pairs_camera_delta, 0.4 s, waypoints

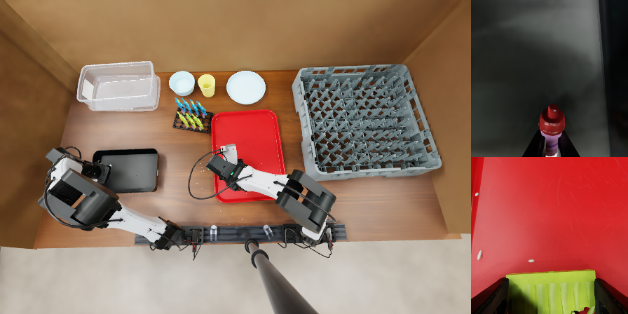R -22 34 910, -7 -20 98, 99 -15 4, 54. L -540 64 897, -6 10 99, -96 -26 -3, 10. Camera 895, 0 -31 -95

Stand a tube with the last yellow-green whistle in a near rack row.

R: position x=-4 y=-15 z=-33 rotation rx=+1.3 ry=-3.9 rz=+2.5 grip=-15 | L: position x=-5 y=-18 z=-37 rotation rx=+3.3 ry=-4.4 rz=+3.7 grip=-5
